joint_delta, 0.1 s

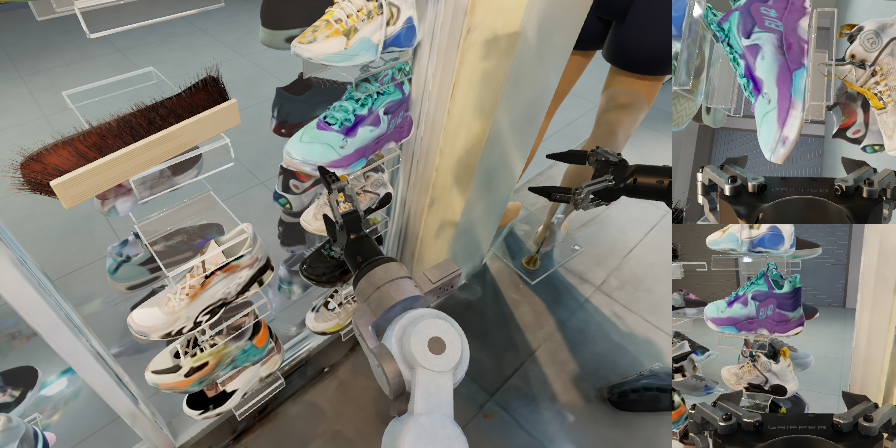R joints -97 62 71 134 40 -34 -24, 418 -324 748, 92 28 -28, 29 -96 -1, 103. L joints 43 -76 12 -106 75 32 16, 606 -31 739, 97 -25 2, 0 -7 -100, 101. Camera 212 261 1159, 55 -45 -71, -63 -78 0

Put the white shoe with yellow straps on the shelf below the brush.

L563500492538489460410499
